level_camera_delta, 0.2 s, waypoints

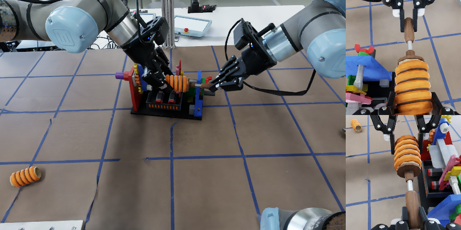R 113 391 446, -68 73 9, 15 1 99, 18. L -17 390 461, 56 82 -8, -16 1 -99, 47. Camera 612, -2 76 65, 100 2 0

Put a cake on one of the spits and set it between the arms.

R500500500500500500483 L500500500500500500516
